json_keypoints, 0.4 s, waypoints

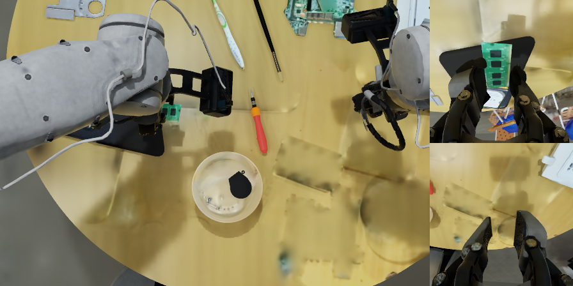R 437 -256 131, 0 0 -100, 19 -98 0, 28. L 436 88 95, -2 0 -100, -100 4 2, 26. Camera 292 -8 851, 12 0 -99, 0 -100 0
{"right": {"points": [436.1, -255.8, 251.1, 431.9, -232.0, 131.1, 441.3, -279.4, 131.1]}, "left": {"points": [438.5, 88.1, 214.6, 413.0, 88.7, 95.0, 459.1, 86.8, 94.1]}}

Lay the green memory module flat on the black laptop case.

{"right": {"points": [435.9, -255.7, 250.9, 431.5, -231.6, 130.9, 441.1, -279.8, 130.9]}, "left": {"points": [505.6, 146.9, 195.1, 494.8, 146.8, 75.1, 514.8, 147.4, 75.0]}}
